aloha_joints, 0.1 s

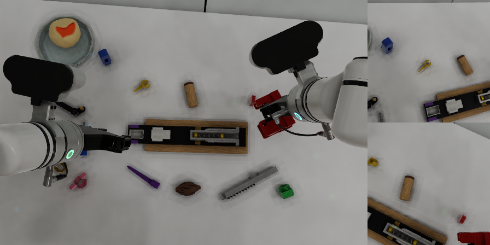R joints 84 72 1 92 83 -38 -129, 367 -132 111, 21 11 -97, 48 -88 1, 27. L joints -48 -59 -28 -121 -56 44 106, 290 143 142, 20 -27 -94, -25 -94 22, 37. Camera 159 19 910, 21 1 -98, 5 -100 0
[-0.835, -1.030, -0.488, -2.106, -0.972, 0.761, 1.846, 0.59, 1.462, 1.259, 0.018, 1.600, 1.440, -0.655, -2.253, 0.43]

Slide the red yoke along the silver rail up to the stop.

[-0.822, -0.976, -0.467, -2.070, -1.096, 0.591, 2.026, 0.57, 1.439, 1.179, 0.106, 1.595, 1.661, -0.674, -2.466, 0.26]
